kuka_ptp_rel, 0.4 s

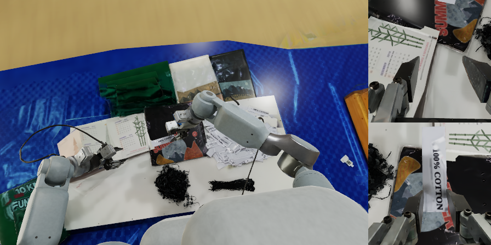R joints -25 73 -29 73 -14 -23 -67, 422 85 160, -11 49 -86, 98 22 1, 30. L joints 82 -39 -34 -96 -7 13 60, 361 293 209, 29 -57 -77, -89 -45 0, 51. Camera 103 66 1190, 35 -5 -94, -14 -99 0

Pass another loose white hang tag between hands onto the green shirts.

R: PTP_REL {A1 0.61, A2 -0.25, A3 -1.20, A4 -0.04, A5 1.38, A6 -0.07, A7 0.79}
R: GRIP(23.6)
L: PTP_REL {A1 -18.17, A2 -4.44, A3 16.50, A4 3.75, A5 6.91, A6 0.68, A7 5.54}
L: GRIP(51.0)
